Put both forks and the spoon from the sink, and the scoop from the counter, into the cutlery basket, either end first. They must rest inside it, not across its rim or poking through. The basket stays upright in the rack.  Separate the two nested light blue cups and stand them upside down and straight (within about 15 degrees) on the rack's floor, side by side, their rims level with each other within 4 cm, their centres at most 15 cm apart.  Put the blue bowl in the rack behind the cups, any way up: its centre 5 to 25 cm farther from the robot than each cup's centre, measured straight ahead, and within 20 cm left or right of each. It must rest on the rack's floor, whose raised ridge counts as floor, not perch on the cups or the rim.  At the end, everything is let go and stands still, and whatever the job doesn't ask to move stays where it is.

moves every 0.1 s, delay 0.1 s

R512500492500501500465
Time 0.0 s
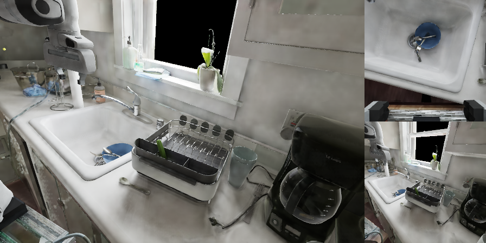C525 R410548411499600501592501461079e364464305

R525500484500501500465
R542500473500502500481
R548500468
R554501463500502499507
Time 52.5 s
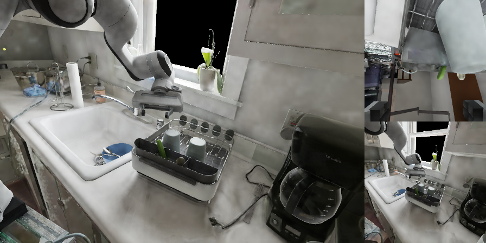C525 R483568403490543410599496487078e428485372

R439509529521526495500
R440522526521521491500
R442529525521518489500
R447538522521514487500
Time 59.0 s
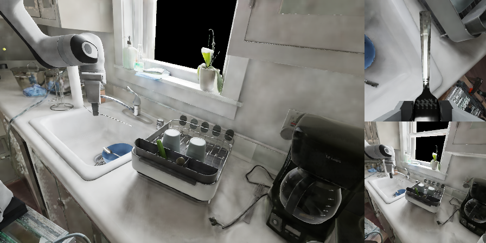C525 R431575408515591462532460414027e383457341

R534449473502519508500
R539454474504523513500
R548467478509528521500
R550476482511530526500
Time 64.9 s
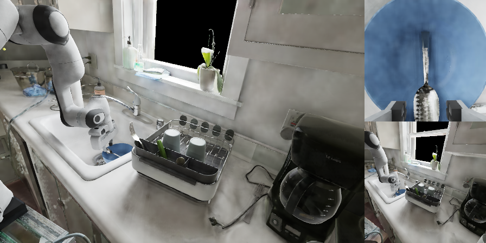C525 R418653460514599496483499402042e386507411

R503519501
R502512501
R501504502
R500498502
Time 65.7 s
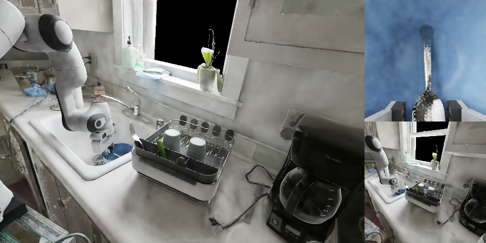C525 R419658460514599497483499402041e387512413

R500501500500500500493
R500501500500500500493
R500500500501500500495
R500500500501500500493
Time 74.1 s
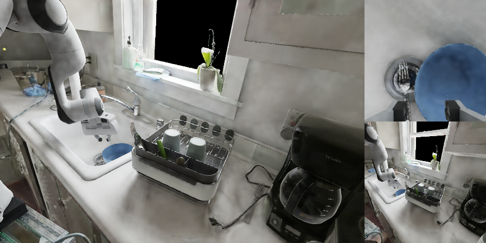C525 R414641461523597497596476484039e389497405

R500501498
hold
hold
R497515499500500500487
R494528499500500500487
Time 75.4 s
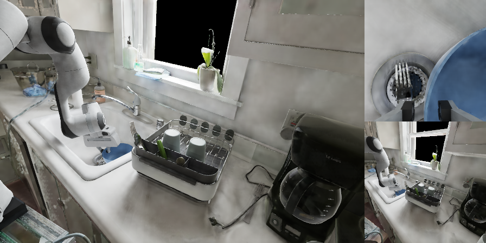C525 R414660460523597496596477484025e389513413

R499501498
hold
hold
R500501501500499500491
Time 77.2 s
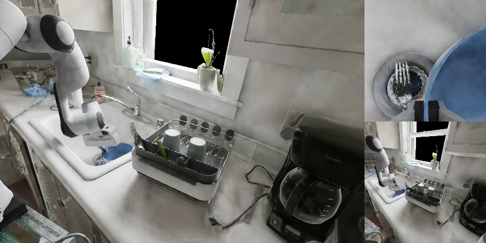C525 R414658460523597496596477484004e389510411

R500454491
R506448486
R511442483
R514434479
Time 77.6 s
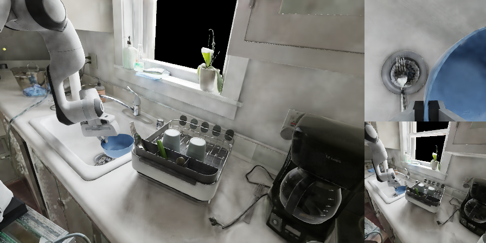C525 R416638456523597496596477484004e389493402

R513433478
R512434478
R513434479
R517436478499499501496
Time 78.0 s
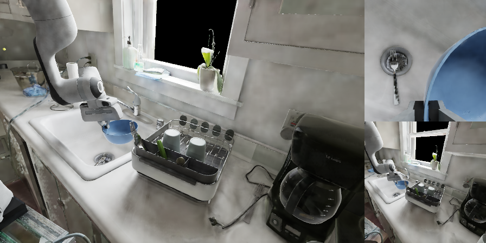C525 R423607446523597497596476484004e391471379

R521438478
R532444478496498503496
R540450479495496504496
R550461482493495505496
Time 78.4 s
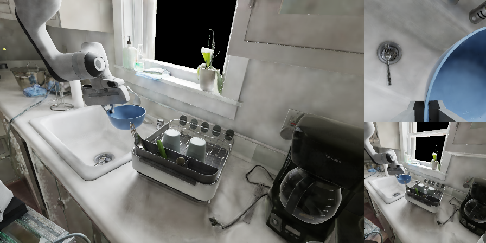C525 R437584437520598493597479489004e390461360

R556468484492494505496
R559475485491493506496
R561476487492493507496
R561478487491493507496
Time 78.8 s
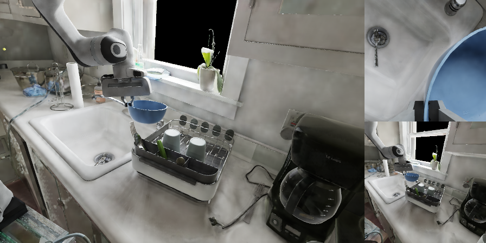C525 R459573430515598484599484499004e393461357

R562477487491493507496
R562480487491493507496
R563485486491493507496
R564497485491494507496
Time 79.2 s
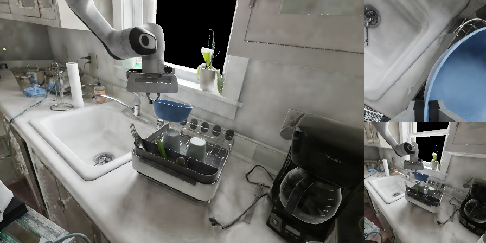C525 R486565423508596473599495511004e402466363

R563505485492494508496
R555513487493494507496
R548515489494495506496
R529521496496497504496
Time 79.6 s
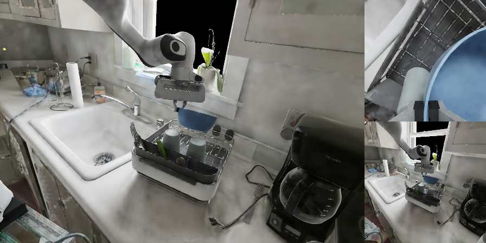C525 R511569415502593462598506520004e416477373

R516527501498499503496
R505529505
R501528507
R501520506
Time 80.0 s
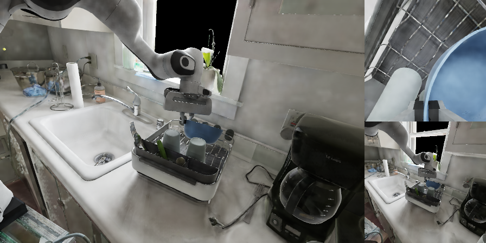C525 R518581414499591459597511522004e424486378

R501513507
R502508508
R502508509
R501506506
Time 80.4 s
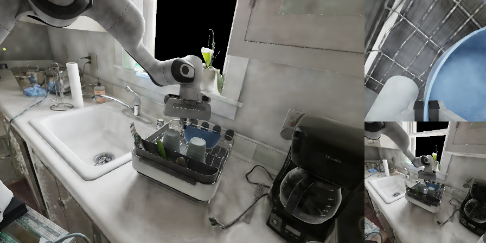C525 R518588416499591459597511522004e426489380

R500501503
R499498502
R498498502
R498498502
R498498502
R498498502
R498498502
R499499501
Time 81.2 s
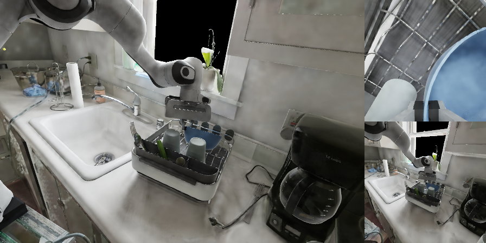C525 R519588417500591459597510522004e426490381

hold
hold
hold
R500499501500500500539
R500498501500500500539
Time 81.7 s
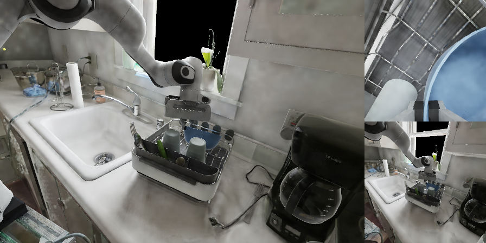C525 R519588417499591460597510522010e426490380

R500486504500500500533
R500474507500500500511
R494464510
R488464511501501500500
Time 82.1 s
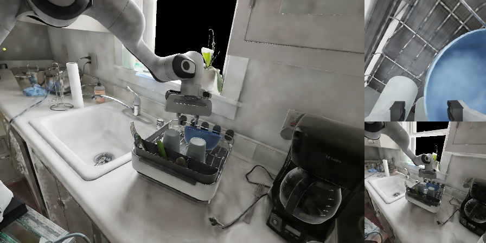C525 R519581419500592460597510522044e424488380

R470479510503503499500
R454491508504505498500
R438504505505505498500
R434506506506506497500
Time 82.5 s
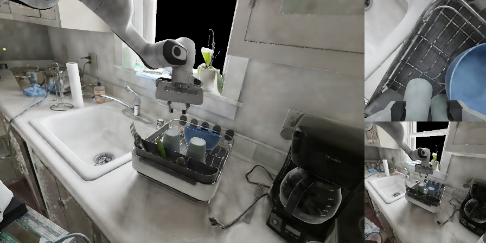C525 R504573423499593464598508517043e416479376

R433511505507507497500
R434514505507506497500
R436521506506506498500
R438525507506506498500
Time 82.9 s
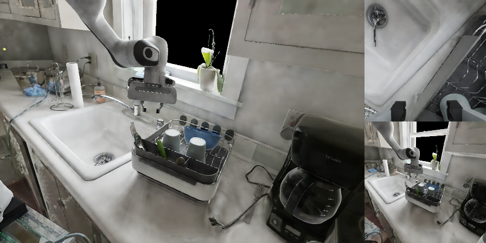C525 R477577426499596473600503509043e404468368

R442532508506506499500
R444536508506505499500
R447540509505505499500
R449542510504505498500
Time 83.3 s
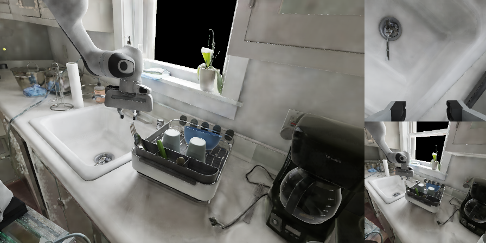C525 R452590430498598480600502501043e398466367

R450545510504504499500
R451545510504504499500
R454546511504504499500
R455548513504504499500
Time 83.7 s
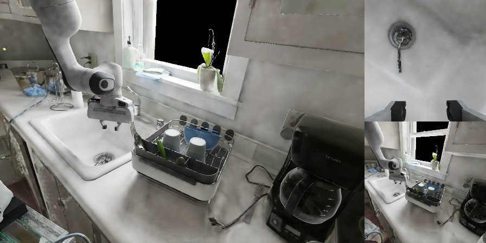C525 R431609434499599486600500495043e397470376

R462554516503503499500
R469558517502502500500
R477561521
R481561522
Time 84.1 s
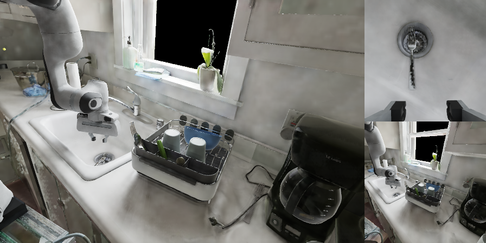C525 R415631440499599489600500491043e397483392

R484558521
R484554520
R488543517
R491535514
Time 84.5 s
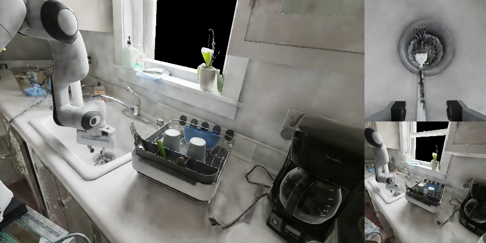C525 R407657448499599489600500491043e396503407

R496516507
R499505503
hold
hold
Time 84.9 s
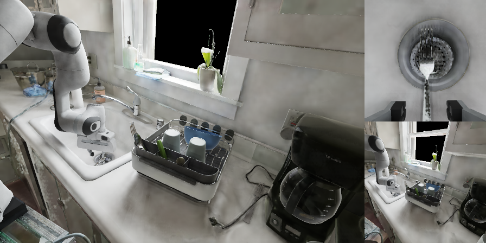C525 R406661450499599490600500491043e396509410

hold
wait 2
R502507491495505500493
R504514483490509501493
R505521486491507501500
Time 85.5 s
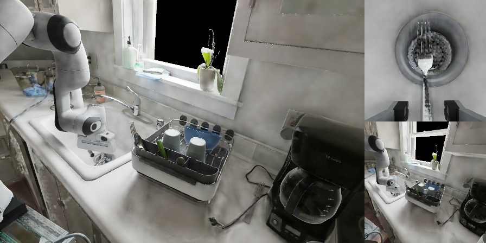C525 R407663445497598482599500484031e396511410

R503522494495505501505
R501517498498502500500
R500511501
R500506503
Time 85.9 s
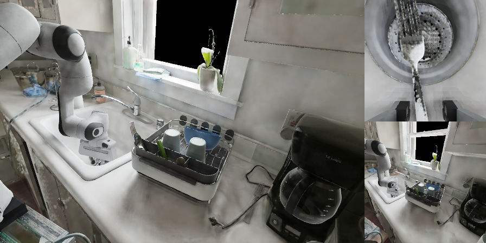C525 R408670443496597478598500480034e397516412

R500507501
R500506500
R500503501
hold
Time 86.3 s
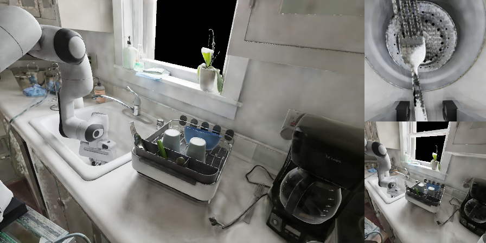C525 R407672444496597478598500480034e397518413

hold
R500500501500500500495
R500500501500500500495
R500500500500500500495
R500500500500500500494
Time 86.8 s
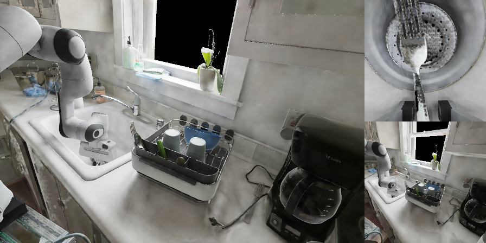C525 R407672444496597478598500480027e397518413

R500500500500500500494
R500500500500500500494
R500500500500500500495
R500500500500500500494
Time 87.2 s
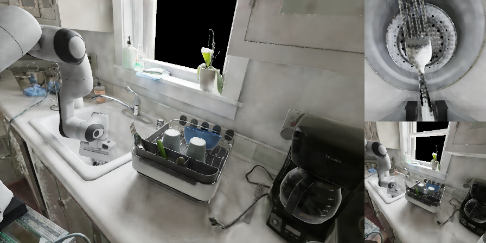C525 R407672444496597478598500480012e397518413

R500500500500500500495
R500501499500500500495
R500501499500500500495
R500501499500500500507
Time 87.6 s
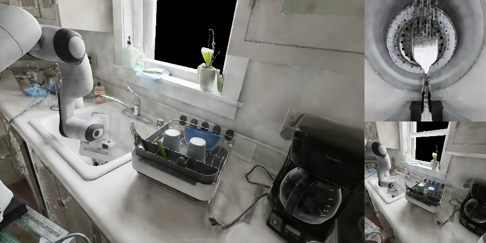C525 R408671444496597478598499480011e397518413

hold
hold
hold
R500500500500500500527
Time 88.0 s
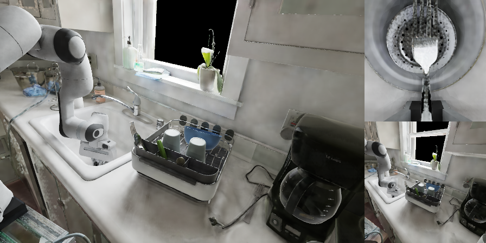C525 R408671444496597478598499480011e397518413

R500500500500500500527
R502492508501500500518
R500485516502499500500
R504485530505499499500
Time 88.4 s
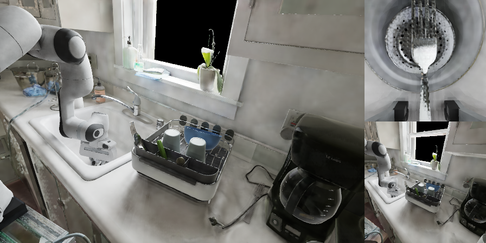C525 R408670445496598479598499480038e397518413

R506491538507499499500
R505502536507500499500
R504507529506500499500
R503512516503500500500
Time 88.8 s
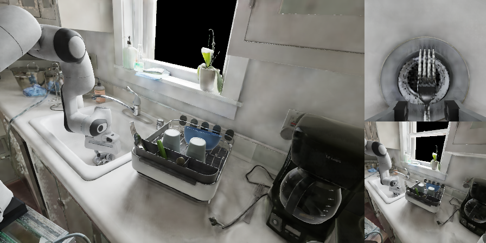C525 R410669460498599489598499481038e397520413

R501514507
R500514502
R500511503
R500509504
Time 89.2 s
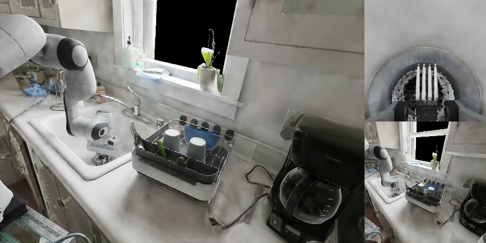C525 R411674461498599489598500481038e398525414

R500510503
R500505503
R500501503
R500497502
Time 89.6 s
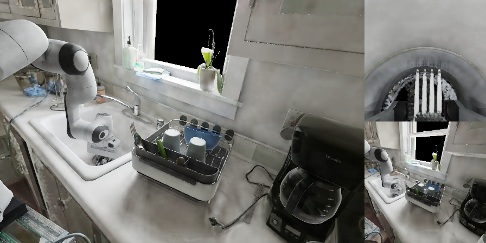C525 R410678461498599489598500481038e398528414

R500498502
R500498502
R500498502
R500498502
R500498502
R500498502
R500498501
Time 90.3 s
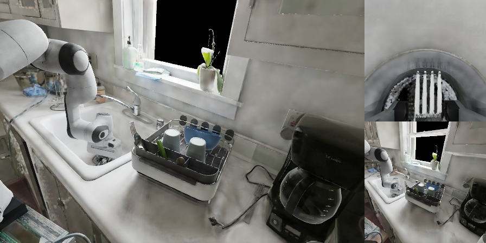C525 R410678461498599490598500481038e398528414

hold
hold
R500500500500500500495
R500500500500500500495
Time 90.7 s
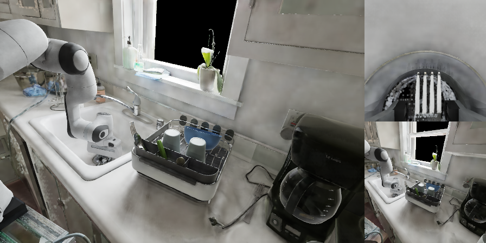C525 R411677461498599490598500481036e398528414

R500500500500500500493
R500500500500500500493
R500500500500500500495
R500500500500500500493
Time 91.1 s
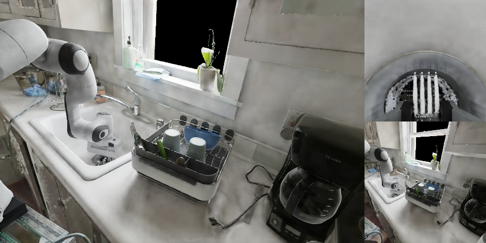C525 R411677461498599490598500481026e398528414

R500500500500500500495
R500500500500500500495
R500500500500500500506
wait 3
R500486498500500500508
R500472497
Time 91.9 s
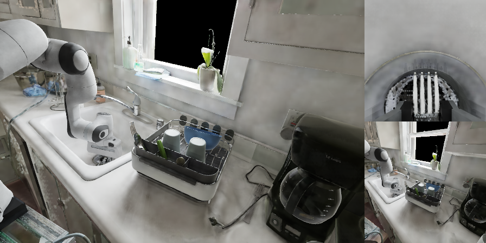C525 R411677461498599490598500481026e398526414

R503456492499500503500
R507453487498500506500
R514447480497500510500
R519442477497500513500
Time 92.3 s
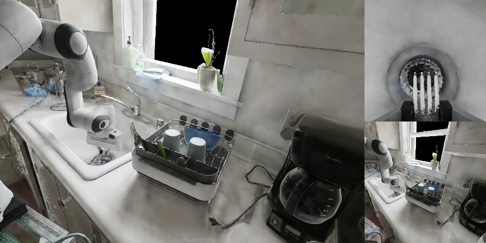C525 R413660458493599488598505481026e402511408

R518436475497500514500
R518436476497500514500
R516438475496500514500
R517437476496500514500
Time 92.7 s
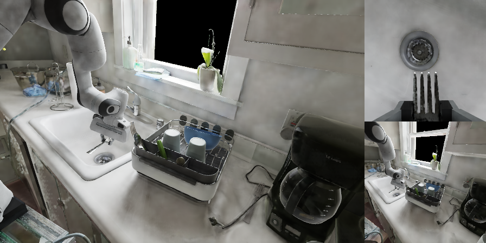C525 R421634448474595483595523480026e413491392

R520439474494500509500
R522441471492501505500
R523446467490501497500
R528448464488500492500
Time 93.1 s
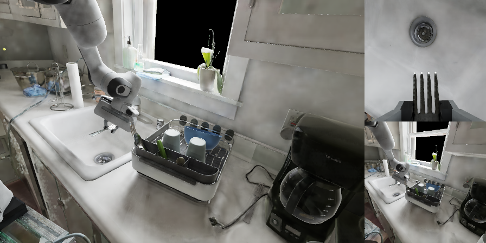C525 R430609437463589474592531477026e411477377

R530451459485500486500
R531453460483501483500
R532455459483500480500
R532455458483500480500
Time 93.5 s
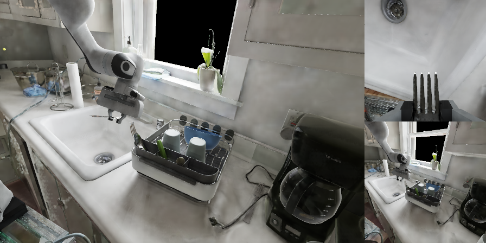C525 R443588420481587455596506472026e402467366

R532454458483500480500
R533454458483500481500
R534454459484501481500
R534455459484501480500
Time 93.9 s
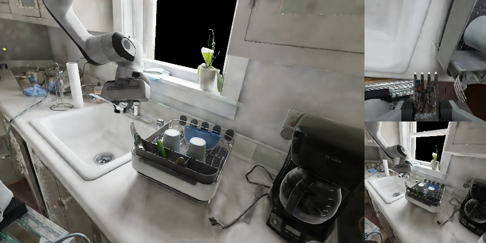C525 R457568402504575434592472474026e395462358

R537458460486503478500
R541462460489505476500
R548470460494509473500
R552475461497512470500
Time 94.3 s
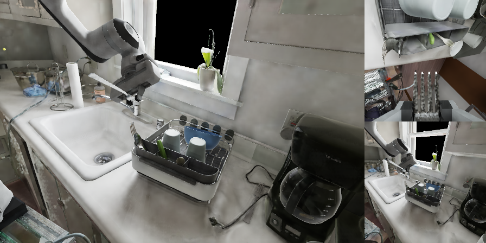C525 R473551385521557421575439476026e393460352

R557484466503515468500
R561491469507516466500
R564499471511517465500
R563503474512518464500
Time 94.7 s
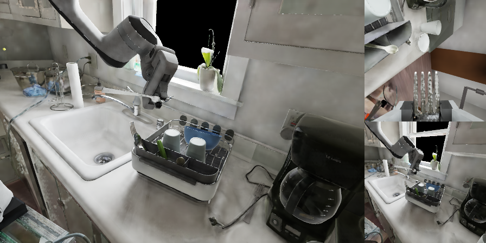C525 R497544370527550418530414458026e398461351

R563505477514518464500
R564504476514518464500
R564504475514518464500
R564503475514518464500
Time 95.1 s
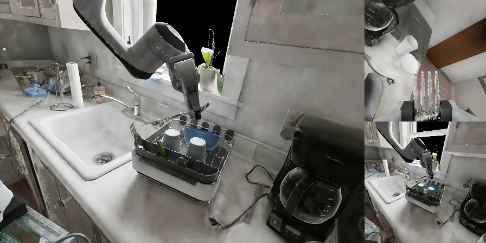C525 R523545358532550420469425441026e410466354

R559505479513516467500
R553505480512515470500
R531518489507510480500
R514530497504505490500
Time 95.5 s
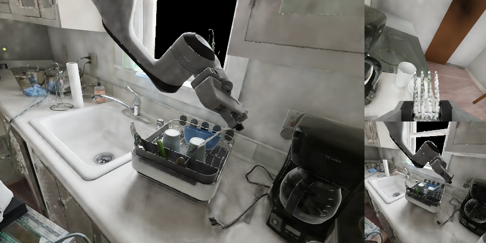C525 R545548349536549421428460443026e422473357

R498538505501501496500
R495534505
R493533503
R494534504
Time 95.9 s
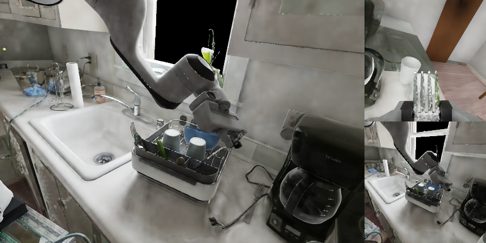C525 R545563349536549421424465444026e427478360

R495533504
R495531504
R496525503
R497520502e502508511
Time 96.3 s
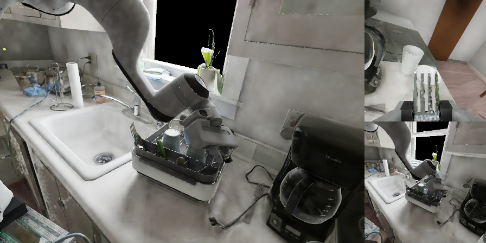C525 R543576351536549421424465444026e430482363

R499509501e500504509
R499502502
R500499501
hold
